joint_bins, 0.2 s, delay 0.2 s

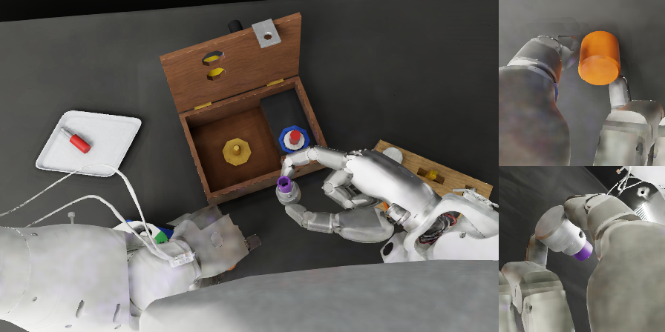R joints 79 -53 -30 106 -49 -43 27, 345 -26 228, -1 95 -31, -100 0 5, 26, tips -46 -81 195, -45 -114 195, -22 -77 97, -3 -81 91, 17 -86 82. L joints 96 -22 -61 96 -110 -21 -26, 299 62 24, 0 1 -100, 71 -71 -1, 35, tips -45 80 196, -43 123 196, -17 81 98, 1 83 91, 21 85 83. Camera 196 38 899, 27 -3 -96, -10 -99 0

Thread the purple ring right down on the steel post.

128 128 128 128 128 128 128 0 128 128 128 128 128 128 128 128 128 128 128 128 128 128 128 139 117 131 142 126 134 132 100 128 128 128 128 128 128 128 128 128 128 128 128 128 128 128
